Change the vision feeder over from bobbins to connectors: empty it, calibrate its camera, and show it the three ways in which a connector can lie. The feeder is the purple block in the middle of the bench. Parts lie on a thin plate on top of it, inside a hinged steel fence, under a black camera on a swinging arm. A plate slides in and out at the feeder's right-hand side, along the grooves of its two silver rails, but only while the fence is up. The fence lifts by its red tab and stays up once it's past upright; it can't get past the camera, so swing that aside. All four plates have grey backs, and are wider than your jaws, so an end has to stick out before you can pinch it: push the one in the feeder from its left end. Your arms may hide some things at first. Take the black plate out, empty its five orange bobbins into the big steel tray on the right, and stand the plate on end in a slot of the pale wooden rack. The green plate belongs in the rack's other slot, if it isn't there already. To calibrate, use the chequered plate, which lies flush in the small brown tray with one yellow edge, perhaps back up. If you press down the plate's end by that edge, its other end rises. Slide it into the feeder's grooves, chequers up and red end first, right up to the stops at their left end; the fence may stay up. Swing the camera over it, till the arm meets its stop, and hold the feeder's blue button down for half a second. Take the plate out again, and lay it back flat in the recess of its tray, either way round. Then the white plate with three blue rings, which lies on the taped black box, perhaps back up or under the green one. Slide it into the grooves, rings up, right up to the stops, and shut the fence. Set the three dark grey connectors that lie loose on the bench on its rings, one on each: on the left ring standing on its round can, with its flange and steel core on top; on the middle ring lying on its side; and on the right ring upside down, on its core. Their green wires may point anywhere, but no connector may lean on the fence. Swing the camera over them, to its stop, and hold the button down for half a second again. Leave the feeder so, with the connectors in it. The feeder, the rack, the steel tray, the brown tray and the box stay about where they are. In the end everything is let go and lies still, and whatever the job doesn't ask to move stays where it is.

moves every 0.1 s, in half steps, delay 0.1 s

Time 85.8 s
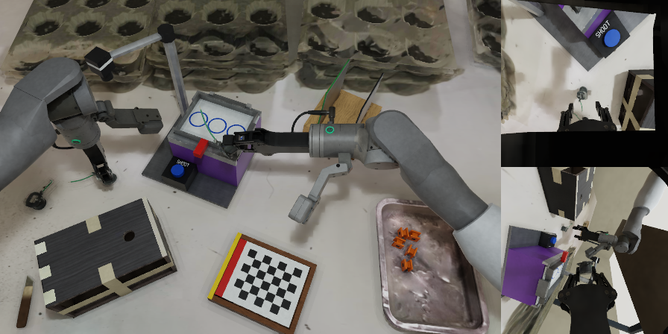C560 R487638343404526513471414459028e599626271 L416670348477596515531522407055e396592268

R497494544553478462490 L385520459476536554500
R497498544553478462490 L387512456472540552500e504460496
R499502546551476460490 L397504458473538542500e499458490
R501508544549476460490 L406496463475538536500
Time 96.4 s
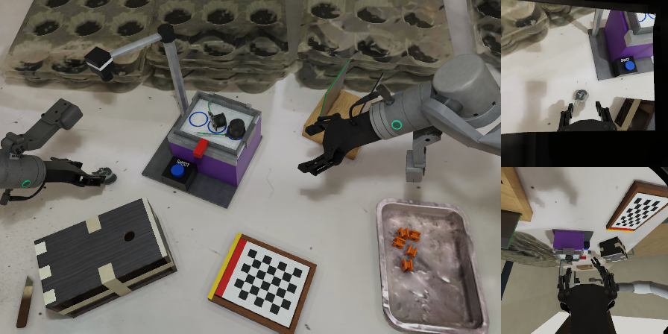C560 R522636336435574517476501403071e616593264 L414672346526585546587499451057e379609239

L498496502
L498496502
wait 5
L500500498504490500500
L500502496508482499500
L507510490510472497500
L507512488512464497500
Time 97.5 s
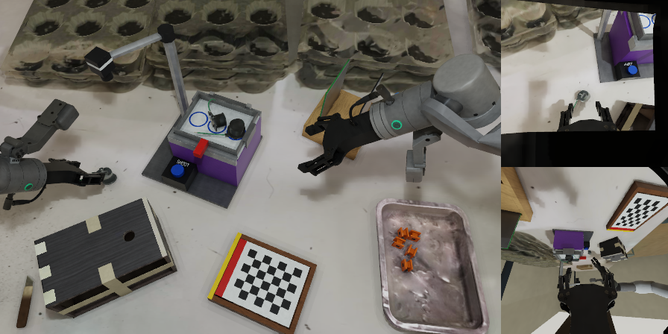C560 R522636336435574517476501403071e616593264 L413671347520581554593501464057e378609236

L511514487510462497500
L511514489506460496500
L514516495502456498500
L516516499500452498500
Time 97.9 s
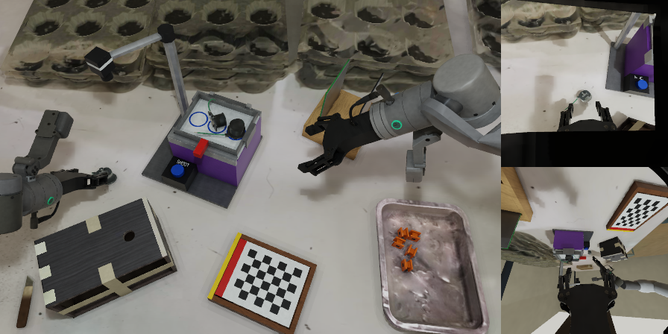C560 R522636336435574517476501403071e616593264 L413673345502578563600501496057e379612235

L522516506494450496500
L519518509488448495500
L521516518486450495500e549560576
L517516519486452495500e555550576
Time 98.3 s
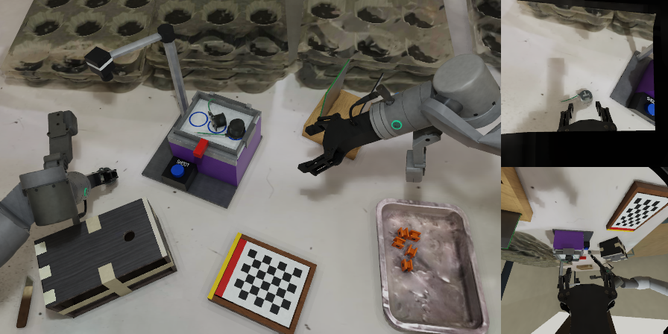C560 R522636336435574517476501403071e616593264 L415676346483581556596500529057e383619243

L508528525490470495500
L498540528496486498500
L491542519
L495538514
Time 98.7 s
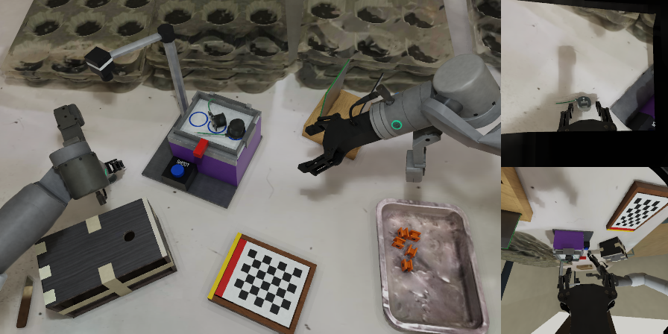C560 R522636336435574517476501403071e616593264 L416683352475584548588499547057e391625253

L498522506498500502463e501494508
L502512500498502502463e500490506
L500500500500502500473
L498502498500500500481
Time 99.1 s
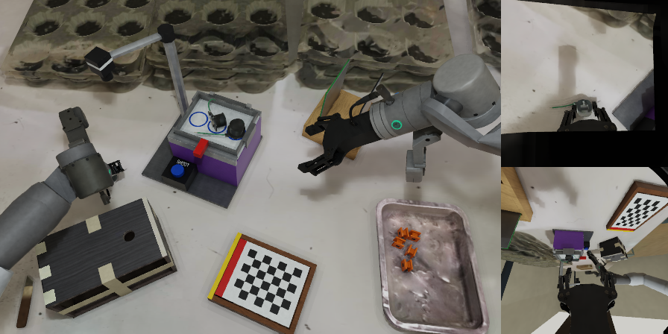C560 R522636336435574517476501403071e616593264 L415685353475585547589500547040e391625254

L500502498500500500481
L502502498500500500481
L504484498
L502468498
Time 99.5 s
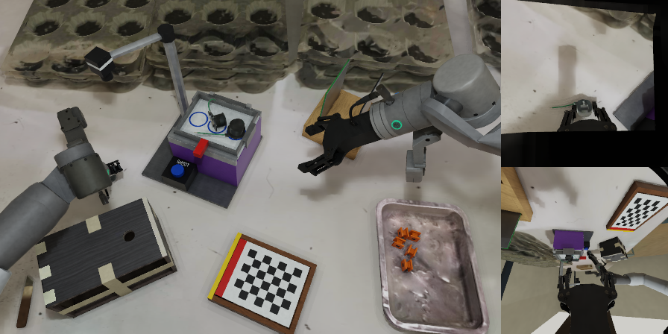C560 R522636336435574517476501403071e616593264 L415685352475585547588500547040e390624254

L510438507506512498490
L515420509510524499490
L527428514518544499490
L539446519524560498490
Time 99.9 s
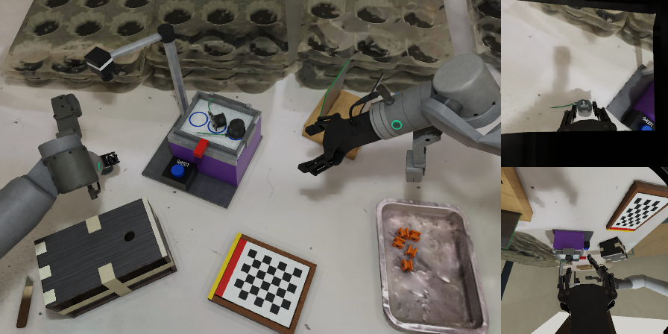C560 R522636336435574517476501403071e616593264 L419671355485581557595496530040e387620251

L547454516522564502490
L553450518520562505490
L570438525517564511490
L576430530513564517490
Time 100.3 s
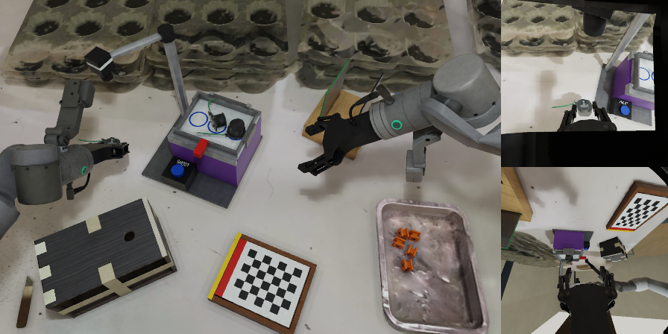C560 R522636336435574517476501403071e616593264 L430661359513572569598500482040e384615247

L588426535507560519490
L591424539503556518490
L590432537497552518490
L580444532493544518490
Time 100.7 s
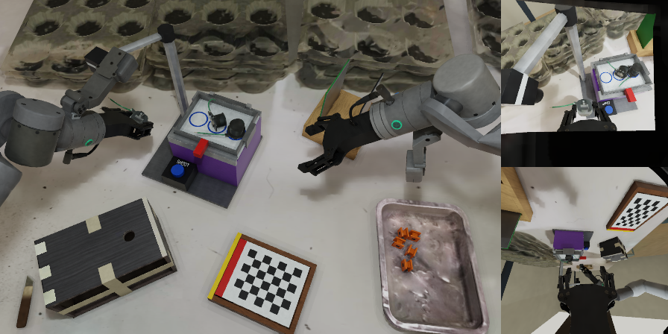C560 R522636336435574517476501403071e616593264 L448648366531574560581512443040e390609258

L574458530489542515490
L572466527487542513490
L564478527485540511490
L562486525485542509490
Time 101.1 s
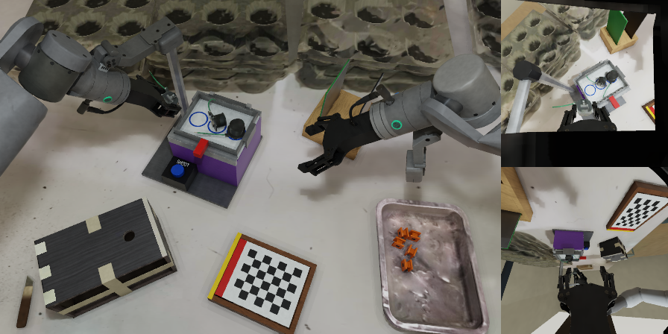C560 R522636336435574517476501403071e616593264 L463641370541582541559511420040e402597273

L553510518484544503490
L545528513482544499490
L523534510486530499490
L513524509492518499490
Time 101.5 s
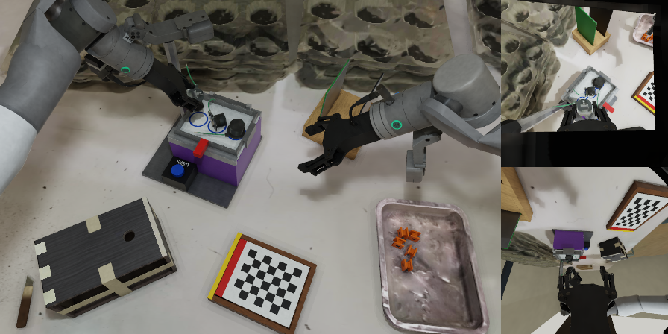C560 R522636336435574517476501403071e616593264 L473644372550585518532502405040e417590282

L502516504496508500490
L500508502
hold
hold
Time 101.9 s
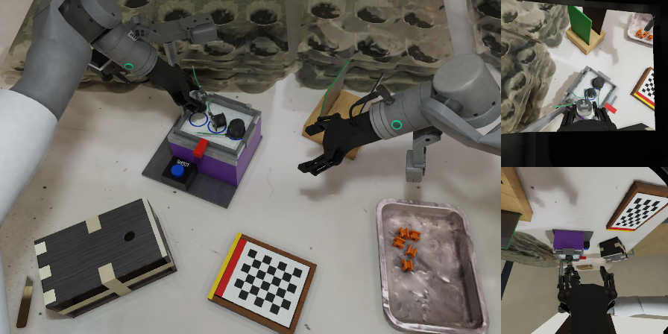C560 R522636336435574517476501403071e616593264 L473646373551585515529500404040e423591285

L502504498
L502504498
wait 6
L498514502
L498530504
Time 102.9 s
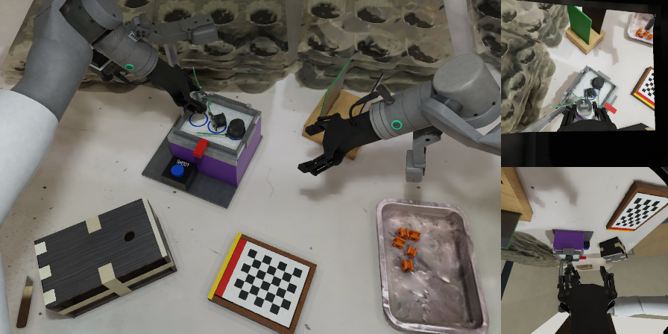C560 R522636336435574517476501403071e616593264 L473646373551585515528500404040e423591285

L496542504
L496542504
L498534502
L500526500
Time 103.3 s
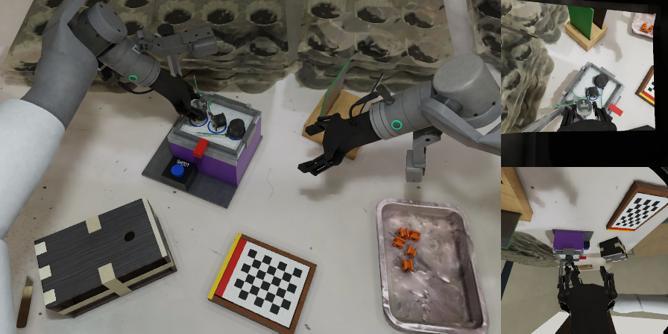C560 R522636336435574517476501403071e616593264 L473655374551585515529500404040e423594285

L500512500500500500514
L500504500500500500505
hold
hold
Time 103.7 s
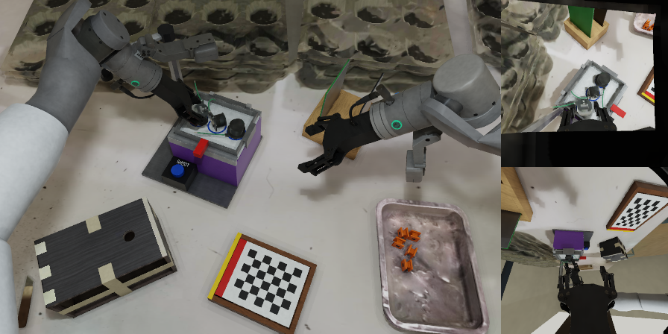C560 R522636336435574517476501403071e616593264 L473656374550585515529500404045e423595285

hold
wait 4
L496484500
L492468497
L486438495502498496500
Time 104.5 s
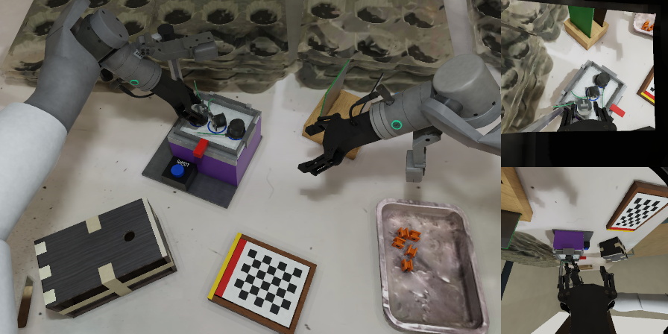C560 R522636336435574517476501403071e616593264 L472654374551585515529500404044e421594284

L482418493503496492500
L471428486508484471500
L464450477514472453500
L431484457516466447500
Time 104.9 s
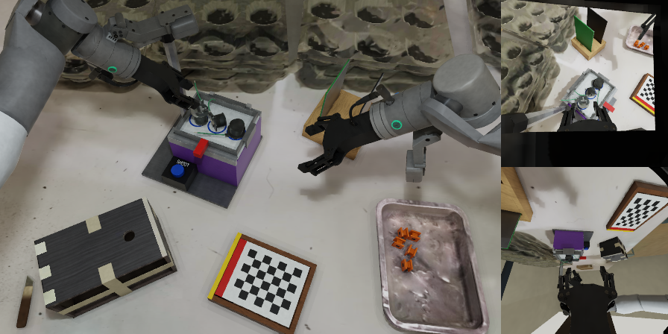C560 R522636336435574517476501403071e616593264 L467640372563572527540499408044e407595275

L426498442518466447500
L404508445523460454505
L391512452527458460505
L385500475530456468500
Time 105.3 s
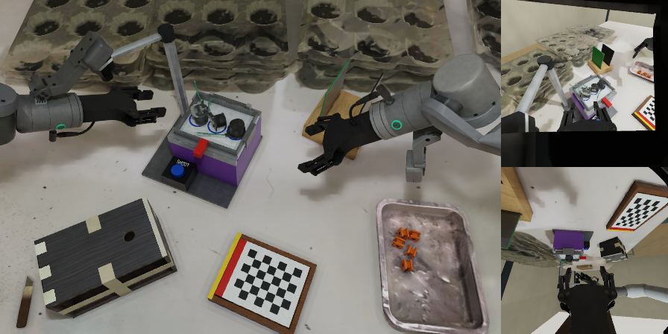C560 R522636336435574517476501403071e616593264 L448638363572539557563497423048e384605250

L388488500532454472500
L410472519532460478500
L428472529529464484500
L456474525521476488500
